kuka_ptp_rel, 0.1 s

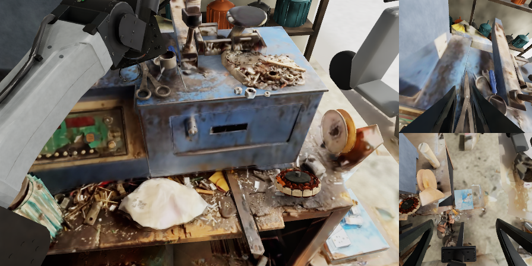R joints -13 76 98 -84 -6 -11, 270 -444 306, 48 -1 -88, -2 -100 0, 98. L joints -29 105 118 -51 -29 -32, 463 233 348, 84 9 -54, 20 -97 16, 26. Camera -61 175 634, 69 -10 -72, -14 -99 1

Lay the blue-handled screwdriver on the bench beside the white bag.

R: GRIP(98.2)
L: PTP_REL {A1 -1.36, A2 0.42, A3 0.30, A4 -0.76, A5 -0.76, A6 -0.34}
L: GRIP(26.0)
